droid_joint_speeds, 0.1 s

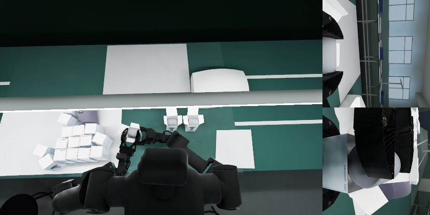R joints -9 -12 49 -82 1 7 29, 321 181 108, 20 88 -42, 97 -23 0, 69. L joints 11 52 -58 -98 16 -43 46, 327 178 220, 97 -23 -3, -23 -97 0, 60. Camera 31 6 1362, 36 -1 -93, -3 -100 0

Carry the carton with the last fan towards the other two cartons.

[0.00, 0.00, 0.00, 0.00, 0.00, 0.00, 0.00, 0.37, -0.05, -0.19, -0.02, 0.37, -0.01, -0.20, -0.10, 0.57]
